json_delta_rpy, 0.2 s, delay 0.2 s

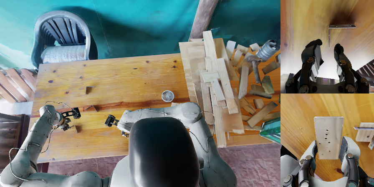R 310 127 59, 7 15 -99, 89 -45 0, 49. L 357 507 56, 0 -1 -100, -93 -38 0, 25. Camera 79 30 1180, 38 -2 -92, -8 -100 -2

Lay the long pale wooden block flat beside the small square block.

{"right": {"position": {"x": 1.0, "y": -0.1, "z": -14.2}, "grip": 0.05}, "left": {"position": {"x": -2.3, "y": 3.3, "z": -13.0}, "grip": 0.22}}
